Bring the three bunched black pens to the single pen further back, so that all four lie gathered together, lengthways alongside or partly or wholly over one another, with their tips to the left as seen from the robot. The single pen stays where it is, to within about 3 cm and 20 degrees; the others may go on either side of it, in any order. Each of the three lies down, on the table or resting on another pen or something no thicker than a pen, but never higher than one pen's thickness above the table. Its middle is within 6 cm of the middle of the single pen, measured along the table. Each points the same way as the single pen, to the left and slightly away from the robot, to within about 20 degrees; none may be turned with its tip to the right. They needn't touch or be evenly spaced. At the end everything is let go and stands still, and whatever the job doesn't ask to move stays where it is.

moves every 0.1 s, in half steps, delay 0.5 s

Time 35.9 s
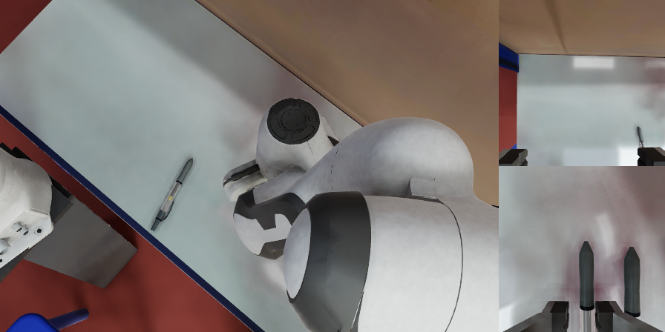C574 R515763321498600500591501542020e535618264 L451690378501600501578500438078e379604287

R427468464495540494517
R441470468495536494508
R436470469495538494500
R435472473498540494500
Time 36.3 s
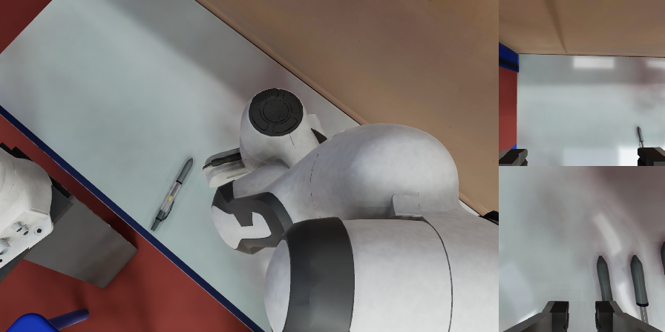C574 R506755322498600502596502526020e531614259 L451690378501600501578500438078e379604287

R446472477498536494500
R444474478498536494500
R448476483498536494500
R453478484498534494500
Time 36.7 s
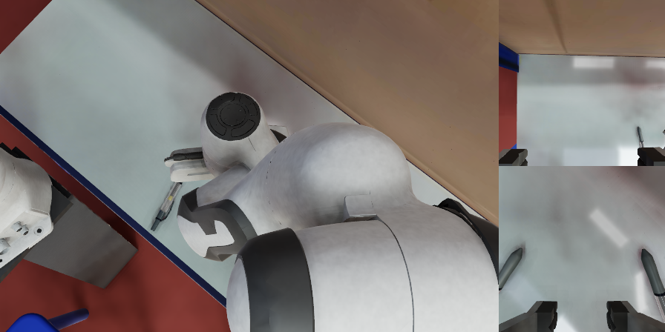C574 R493754320497600501600503508036e524613259 L451690378501600501578500438078e379604287

R466478486498526494500
R473482489498526494500
R481484489496526495500
R484486490496526495500
